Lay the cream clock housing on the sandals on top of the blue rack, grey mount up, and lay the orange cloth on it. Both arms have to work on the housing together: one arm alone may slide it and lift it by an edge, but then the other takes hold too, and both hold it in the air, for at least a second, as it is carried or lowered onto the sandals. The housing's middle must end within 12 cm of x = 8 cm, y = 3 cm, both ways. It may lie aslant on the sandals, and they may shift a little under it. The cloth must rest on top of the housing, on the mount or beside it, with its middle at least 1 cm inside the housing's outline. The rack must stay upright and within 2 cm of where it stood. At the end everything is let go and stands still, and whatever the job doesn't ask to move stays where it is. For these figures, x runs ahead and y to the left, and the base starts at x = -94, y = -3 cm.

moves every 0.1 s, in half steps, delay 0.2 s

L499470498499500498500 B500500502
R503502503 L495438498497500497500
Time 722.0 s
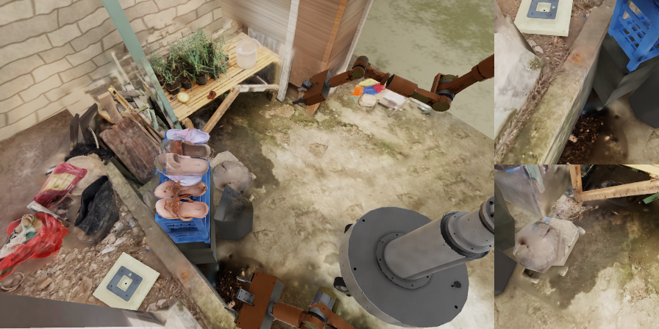C559 R558734479431568525537503593084e688695436 L488737274430565530539499592084e615697216 E500541

R503504503 L493412498496500495500
L490396497496500495500e440490485
L488390498496500495500e432486486
L490390496496500495500
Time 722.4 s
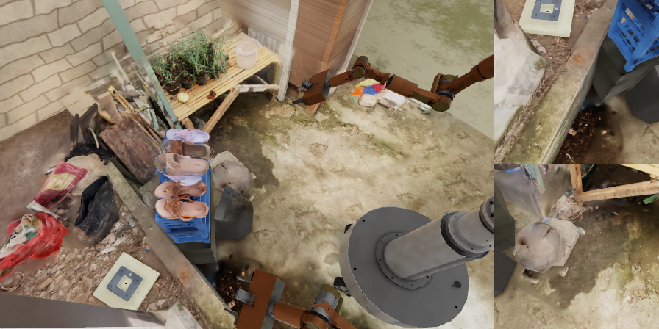C559 R558734479431568525537503593084e688695436 L489727273432568528537498593084e612696215 E500541

L490394497496500495500
L490400496496500495500
L490410497
L490418497497500497500
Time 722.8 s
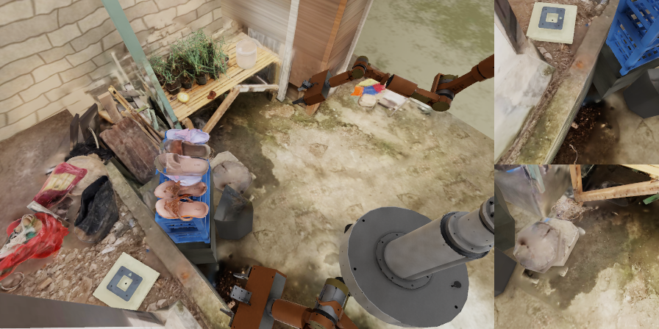C559 R558734479431568525537503593084e688695436 L487701271436572526537499593084e596693215 E500541

L491428499
L491434499497500499500
L494462500
L496488500
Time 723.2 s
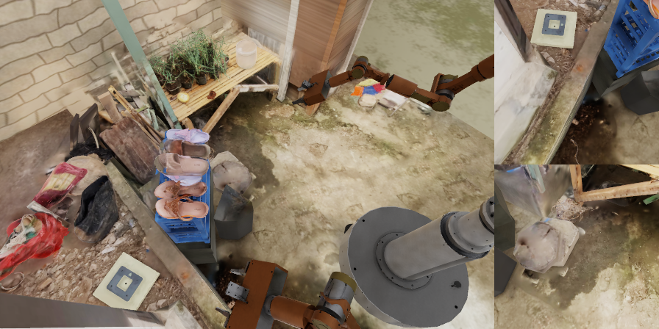C559 R558734479431568525537503593084e688695436 L486685271438575526537499593084e583689218 E500541

L496500501
hold
hold
hold
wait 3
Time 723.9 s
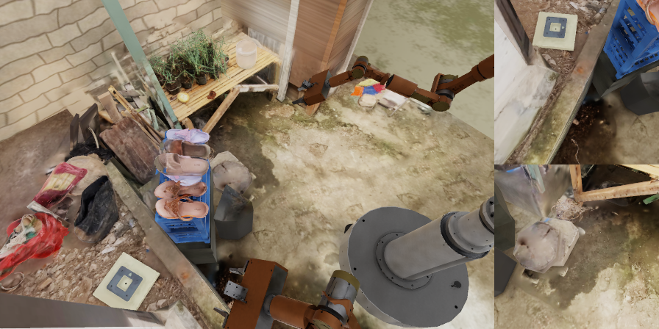C559 R558734479431568525537503593084e688695436 L486681271438574526537499593084e580687219 E500541

hold
B504504496
B508507492
B511510488
B514512487
B515513486
B516513485
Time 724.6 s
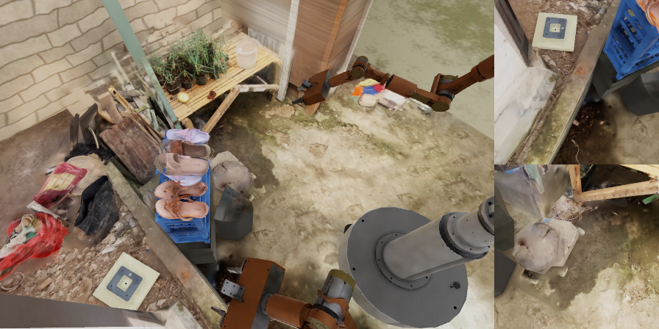C559 R558734480431568526538503593084e688695435 L484681272438574526538499592084e577687219 E500541

B516513485
B516513485
B516513485
B515513485
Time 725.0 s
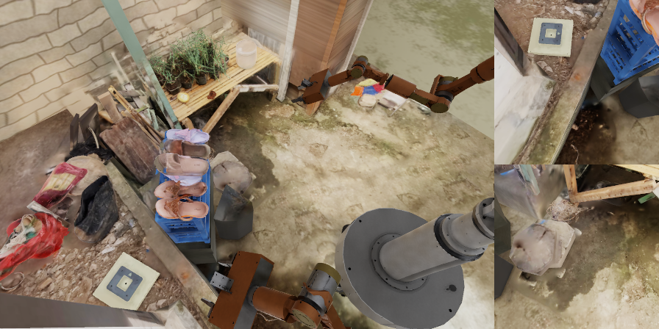C559 R558734482432568528540503592084e686695434 L478681276439574528541499591084e570687221 E500541

B515513486
B515513485
B515513486
B515513485
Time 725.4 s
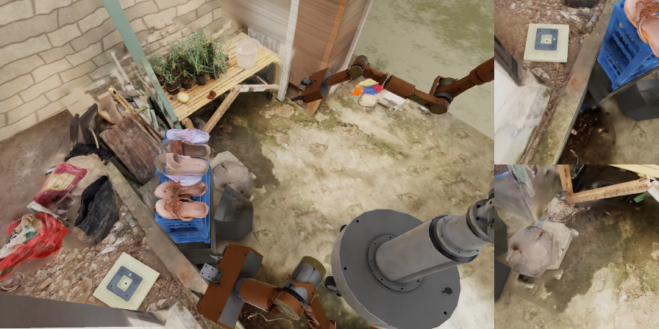C559 R558734484433568530543503590084e685695432 L472681281440574529543499590084e562687223 E500541

B515513485
B515513485
B515513485
B516513485
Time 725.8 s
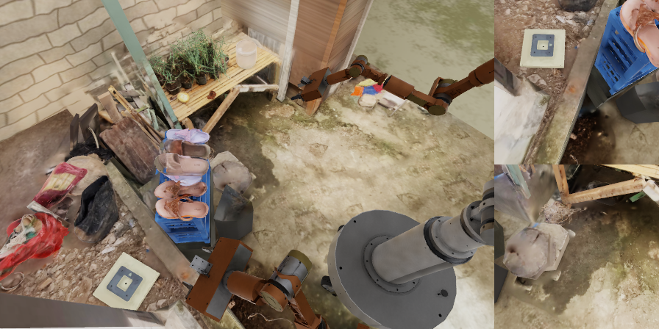C559 R558734486434568532545503589084e683695431 L466681285441574531546499589084e555687225 E500541

B516513485
B516513485
B515513485
B515513485
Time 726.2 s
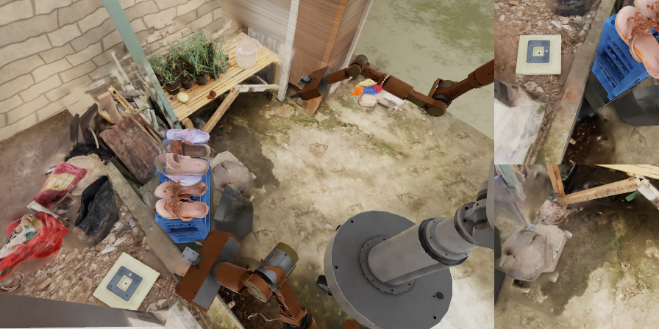C559 R558734488435568533547503588084e682695429 L461681290442574532548499588084e549687227 E500541

B515513485
B515513485
B515513485
B515513485
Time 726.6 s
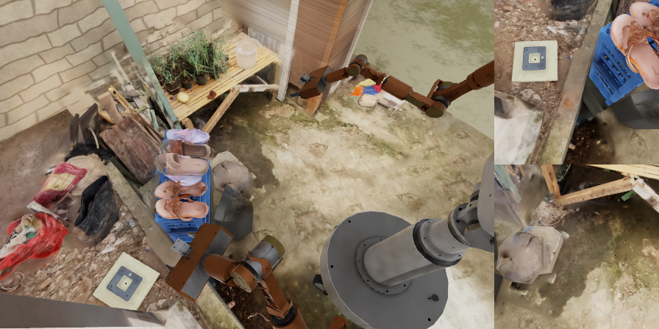C559 R558734491436568535550503586084e680695428 L455681295443574534551499586084e540687229 E500541

B515513485
B515513486
B515513486
B515513485
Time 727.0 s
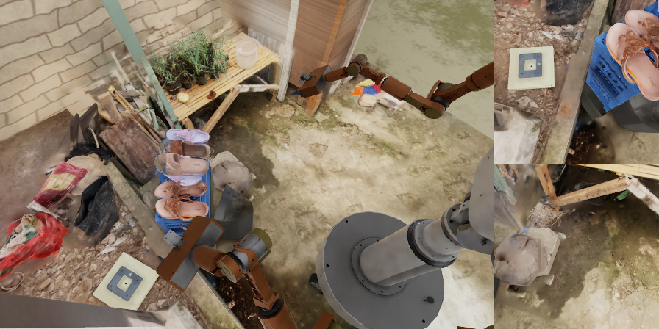C559 R559734492437568537552503585084e679695427 L451681300444574536553499585084e534687232 E500541

B515513485
B515513485
B515514485
B515514485
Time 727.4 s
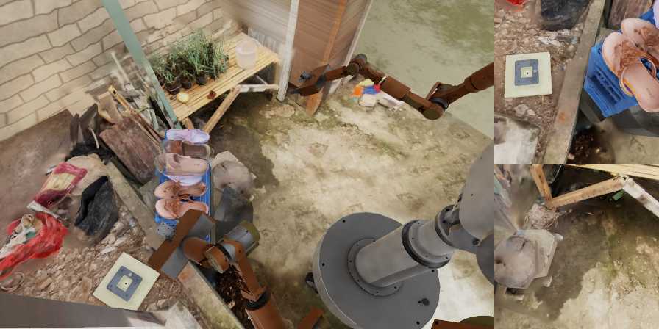C559 R559734494438568539555503584084e678695425 L446681305445574537555499583084e527687235 E500541

B515514485
B515513485
B515513485
B515513486
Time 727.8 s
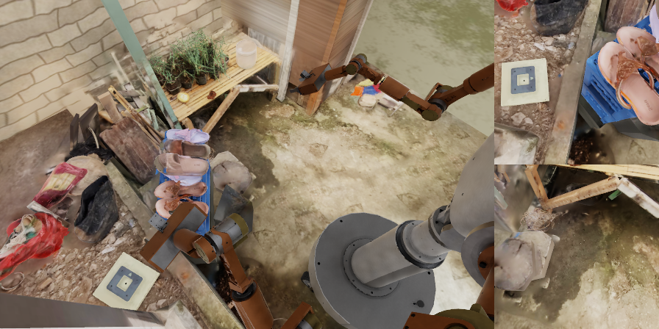C559 R559734497439568541558503582084e676695424 L440681311446574539558499581084e519687238 E500541

B515513486
B515513486
B515513485
B515513485
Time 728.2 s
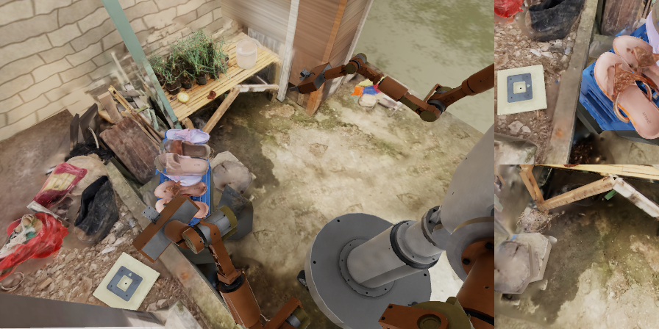C559 R560734499440568542560503580084e674695423 L435681316447574541560499580084e512687241 E500541

B515514485
B515514485
B515514485
B515513485
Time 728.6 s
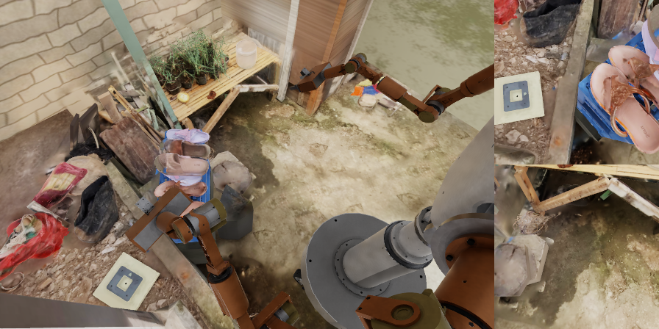C559 R560734501441568544562503578084e672695422 L431681322448574542562499578084e506687245 E500541

B515513485
B515513485
B515513485
B515514485
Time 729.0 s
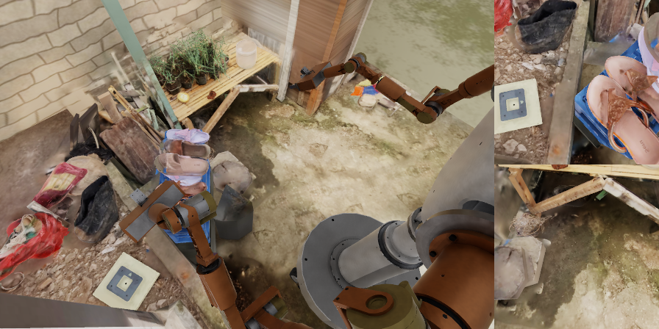C559 R561734503443568546564503577084e670695420 L426681328449574544565499576084e499687249 E500541

B515514485
B515514485
B515514485
B515513485
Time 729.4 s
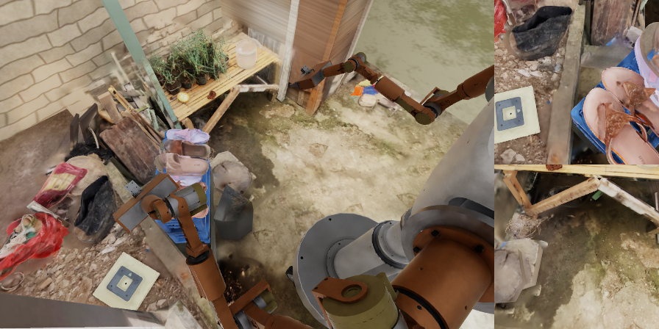C559 R561734505444568547566503575084e669695419 L422681334451574545567499574084e492687253 E500541

B515513486
B515513486
B515513485
B515514485
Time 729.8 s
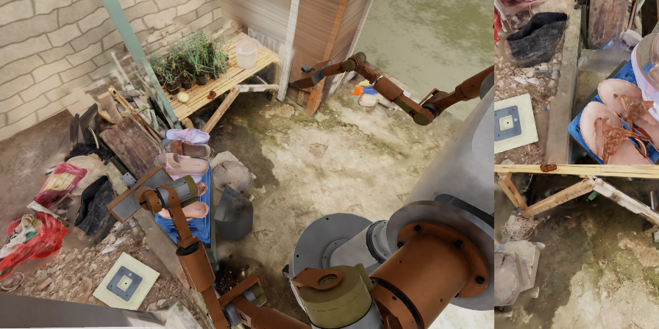C559 R562734507445568549568503573084e667695418 L417681340452574546569499572084e486687257 E500541

B515514485
B515514485
B515514485
B515513485
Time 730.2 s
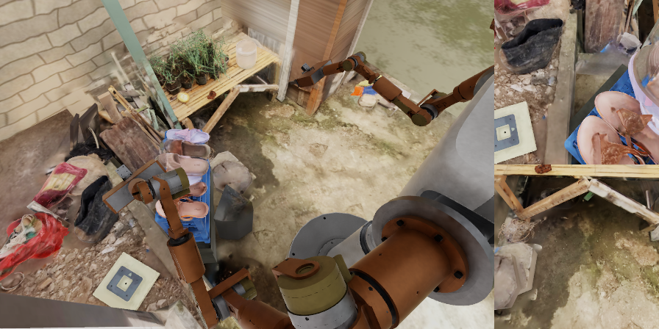C559 R562734509447568550571503571084e665695417 L413681346453574548571499570084e479687261 E500541

B515513485
B515513485
B514513485
B514514485
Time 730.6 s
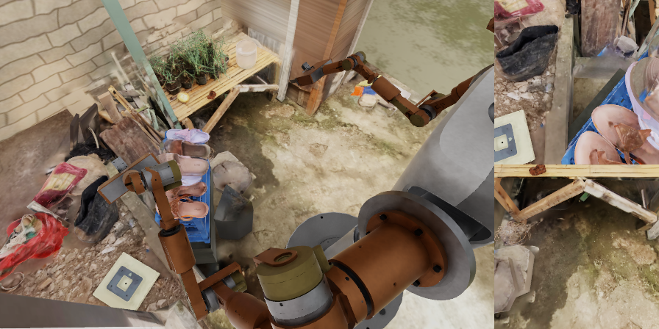C559 R563734511448568552573503569084e663695416 L410681352455574549573499568084e473687265 E500541

B514514485
B515514486
B515514486
B515514485
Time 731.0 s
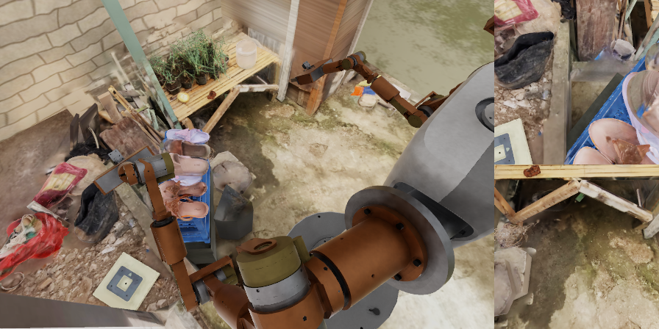C559 R564734513450568553574503567084e661695416 L406681358456574550575499567084e468687269 E500541

B515514485
B515513485
B515513485
B514513485
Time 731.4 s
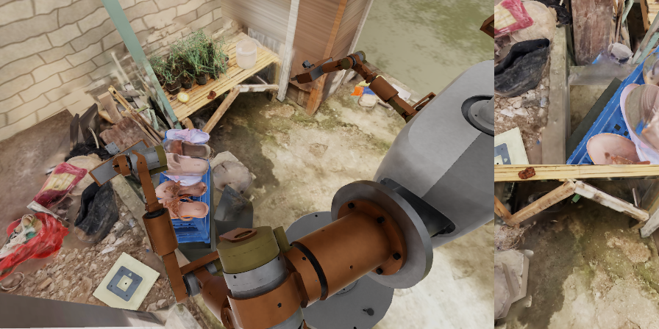C559 R565734515451568555576503565084e659695415 L402681365458574552577499564084e461687275 E500541

B514514485
B514514485
B514514485
B515514486
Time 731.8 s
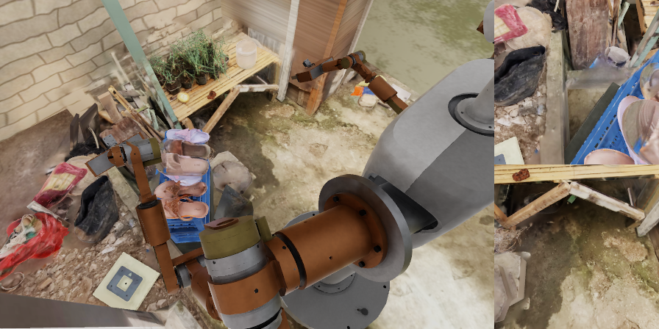C559 R566734517453568556578503562084e657695414 L399681372459574553579499562084e455687280 E500541

B515513485
B515513486
B515513485
B514514485
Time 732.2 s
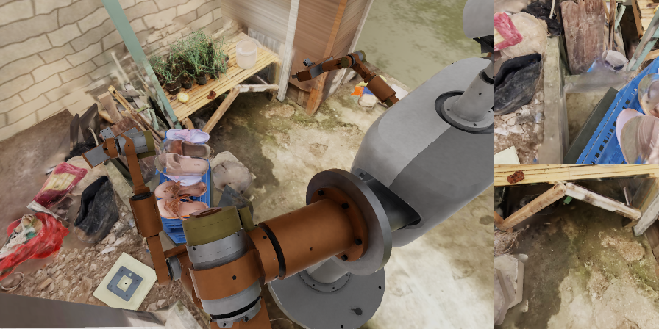C559 R566734518454568557580503560084e655695413 L396681377460574554580499560084e450687284 E500541

B514514485
B514514485
B514514485
B515514485
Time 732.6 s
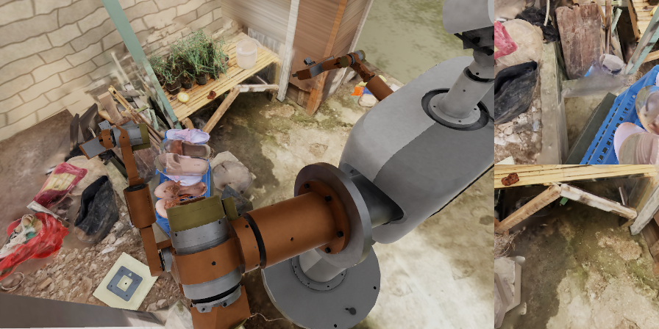C559 R568734520456568559582503558084e653695413 L393681385462574555582499557084e443687290 E500541

B515514485
B515513485
B514513485
B514513485
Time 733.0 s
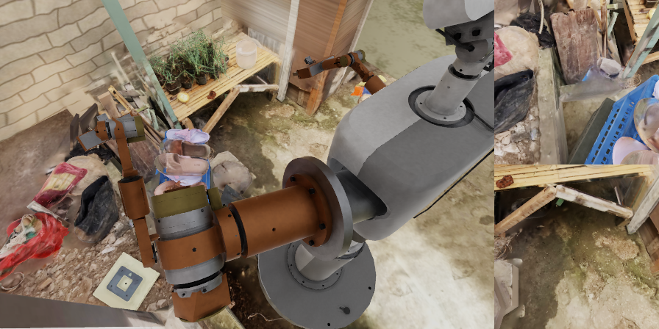C559 R569734522458568560583503556084e651695412 L390681392464574556583499555084e438687295 E500541

B514514485
B514514485
B514514485
B514514486
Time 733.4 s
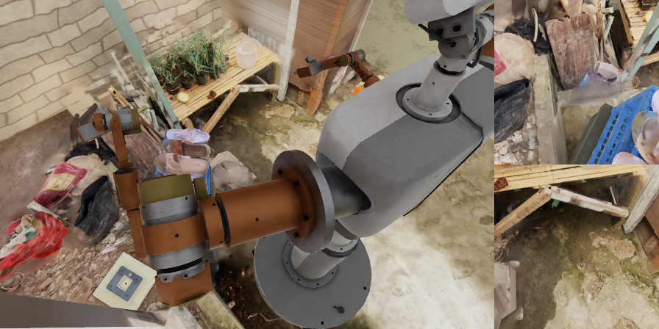C559 R570734524460568561585503553084e649695411 L388681399465574557585499553084e433687301 E500541

B514514486
B514514485
B515514485
B511510489
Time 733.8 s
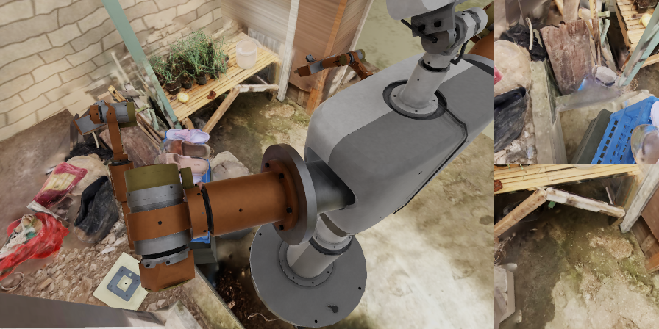C559 R571734525461568562586503551084e647695411 L386681405467574558586499551084e428687306 E500541

B507507493
B503504497
hold
hold
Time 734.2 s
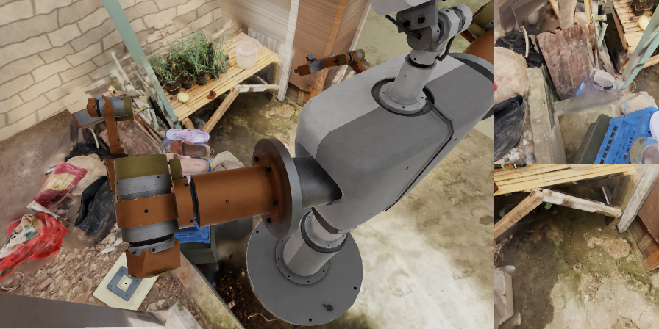C559 R572734527463568563587503549084e645695411 L384681411468574559588499548084e424687311 E500541

hold
L491502495498498499500e501500503
L468510487498494499500e505502503
L439522473496490500500e512506500
L416538453491484500500e519510499
L400558433489482499500e526512498
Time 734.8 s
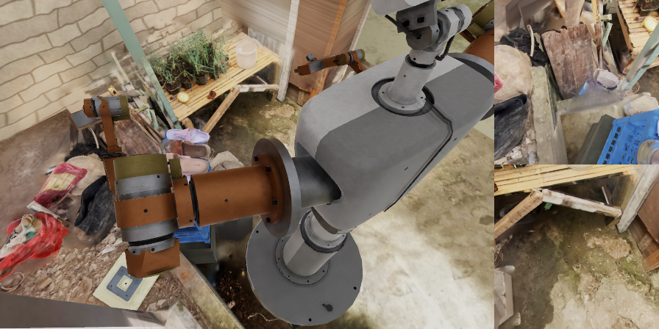C559 R572734527463568563587503549084e645695411 L379683409466575557586500551084e424687311 E500541

L395578414487480495500e531514497
L399598393482478492500e532514500
L413620376479482488500e537516500
L437640362477484483500e541516500
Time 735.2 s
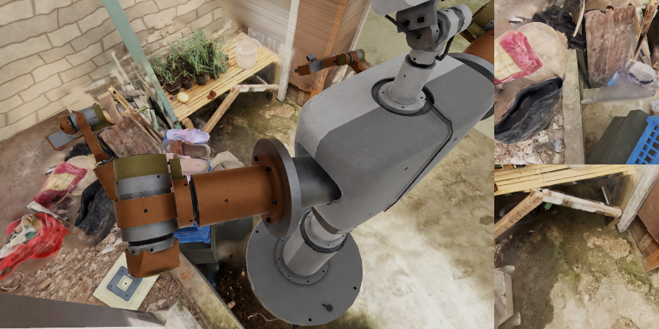C559 R572734527463568563587503549084e645695411 L359694396461579547579503561084e429690311 E500541

L465654353475484479500e545514502
L494660350474488476500e545514502
L522660354475492475500e545512502
L547654366479496472500e544510504
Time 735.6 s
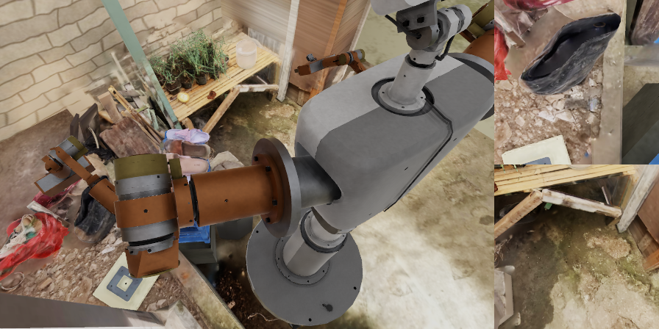C559 R572734527463568563587503549084e645695411 L345728362468592524571507570084e439693311 E500541

L565640383483498472500e539508504
L573620401485500473500e535506503
L571596423488500477500e528504504
L558570445493500484500e522504501
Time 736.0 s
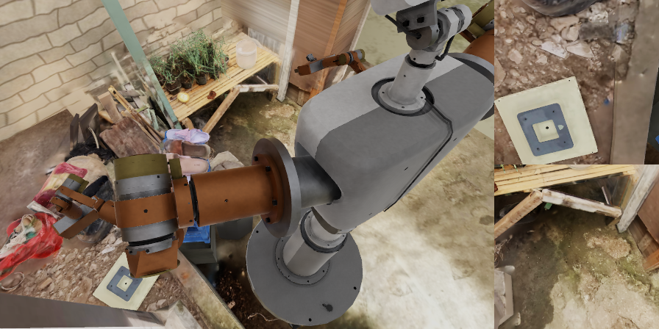C559 R572734527463568563587503549084e645695411 L356760334487599508571503571084e447695311 E500541

L534538471496502491500e513502501
L513514489e503500502
hold
hold
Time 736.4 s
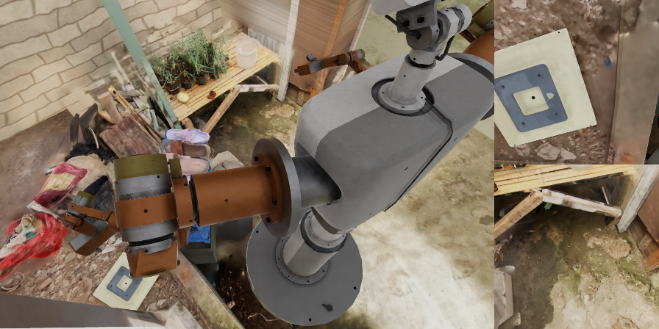C559 R572734527463568563587503549084e645695411 L366772324498600503571500570084e452696312 E500541

hold
hold
L498518471496494503468
L495536440494488503468
L491548413491484504487e499512428
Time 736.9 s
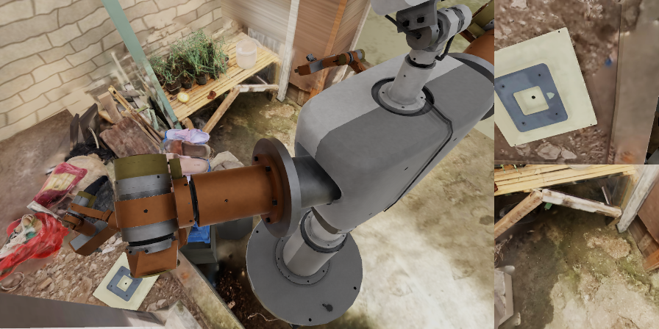C559 R572734527463568563587503549084e645695411 L366773324498600503571500570084e452696312 E500541

L490556398487482507500e497512411
L493556393485482506500
L492552402486484504500
L492546416488486505500e489502437
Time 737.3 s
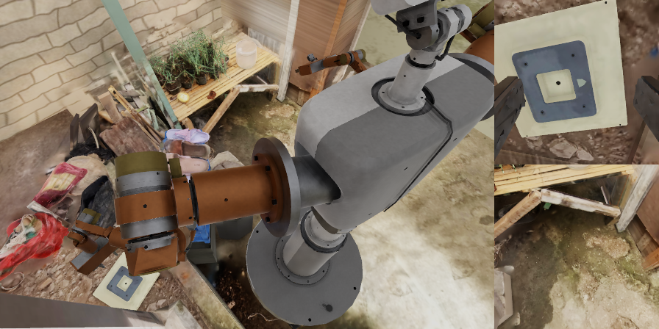C559 R573734527463568563587503548084e645695410 L364784306494600494562508578052e451698299 E500541

L492542423490486506500e489500430
L494536428491488504500
L494532440494490503500
L495526451495492502500e485494453
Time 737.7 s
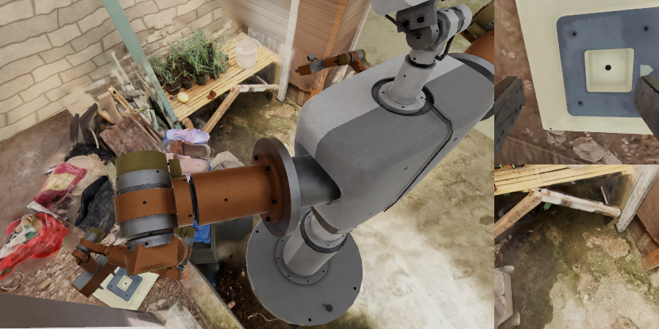C559 R572734527463568563587503548084e645695410 L362794288491599485553517583052e449698288 E500541

L497522460495492502500e483494447
L498512474
L500502491
hold
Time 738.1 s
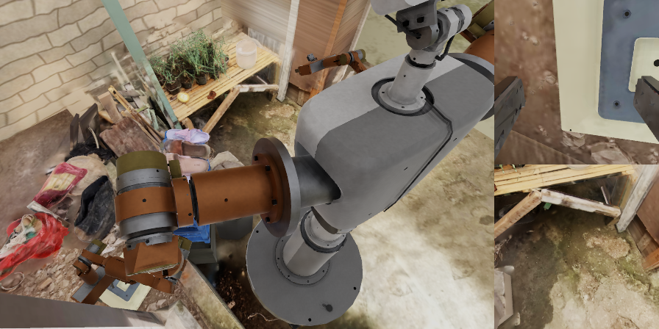C559 R572734527463568563587503548084e645695410 L361799279490598481547521586052e446697280 E500541

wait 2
L494514485
L488528473497500501500
L488532468496500503500
L488532468496500503500e470488467
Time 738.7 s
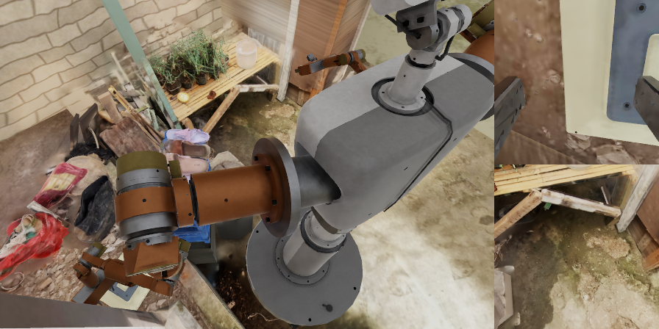C559 R572734527463568563587503549084e645695410 L360801277490598480547522585052e445697279 E500541

L489532471e466488467
L489530474497502501500
L493530484
L497532494
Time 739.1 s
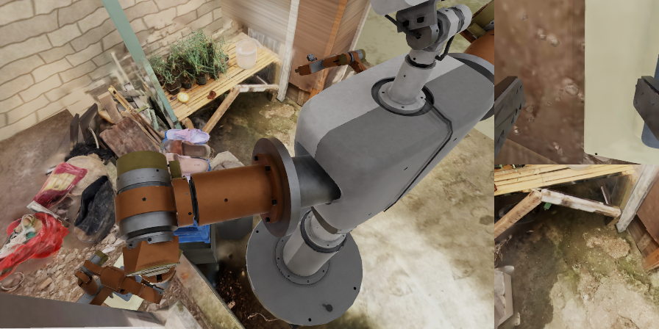C559 R572734527463568563587503549084e645695410 L358808270489597478547524585052e439695275 E500541

L499530497
L500526500
L502516508
L506508515
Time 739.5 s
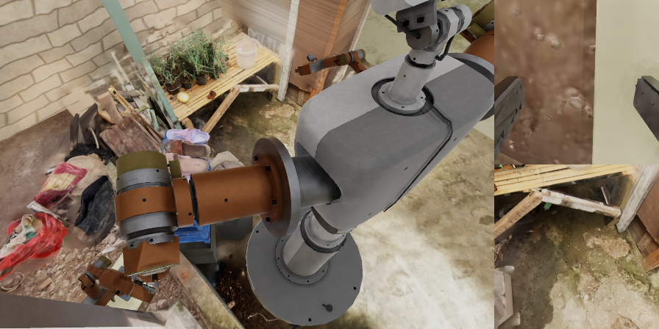C559 R572734527463568563587503549084e645695410 L358815268488597478547525584052e434694275 E500541

L512504523e505502498
L516502529e513504501
L519500531
L521500537
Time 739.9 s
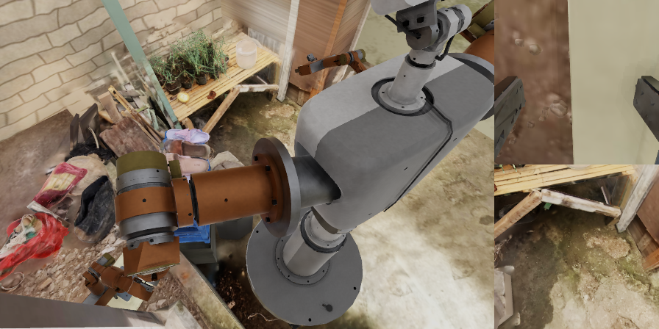C559 R572734527463568563587503549084e645695410 L359817271488597478547525585052e433693276 E500541

L509502537500506500500
L498502537500512500500
L488500539500518500500
L485500540500522500500
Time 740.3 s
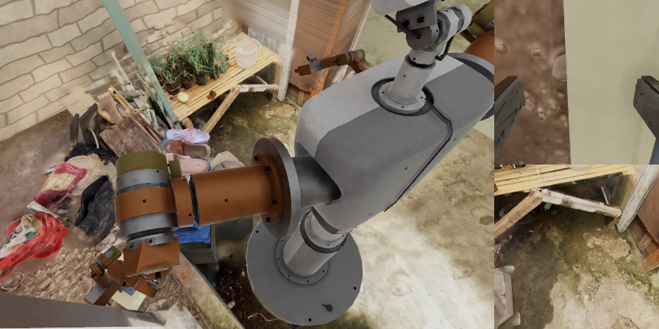C559 R572734527463568563587503549084e645695410 L361816279488597478549526583052e436695279 E500541

L486500538500520500500
L486500538500520500500
L488500534500518500500
L492500527500514500500
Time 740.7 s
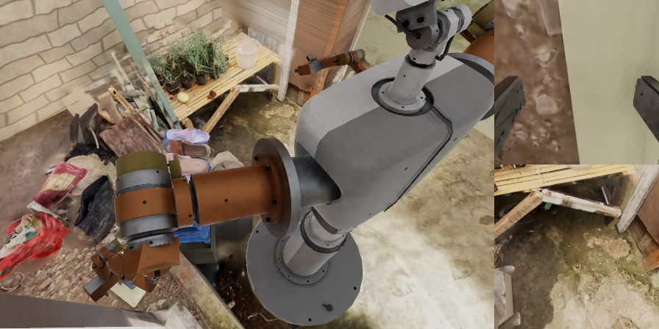C559 R572734527463568563587503549084e645695411 L358816287484597480561526575051e434694282 E500541

L495500522500512500500
L496500519500510500500
L499500511
hold
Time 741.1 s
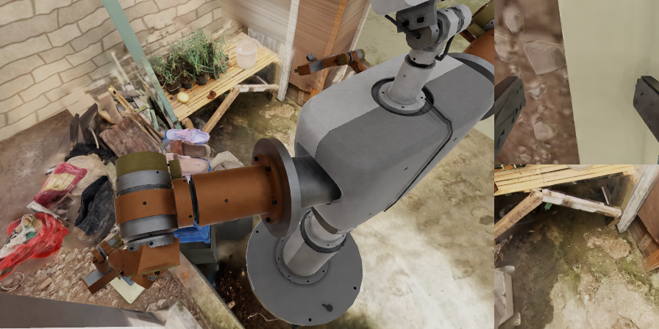C559 R572734527463568563587503549084e645695411 L356816292482597482568526568051e433694284 E500541

hold
hold
L506500506
L512500511
L512500511
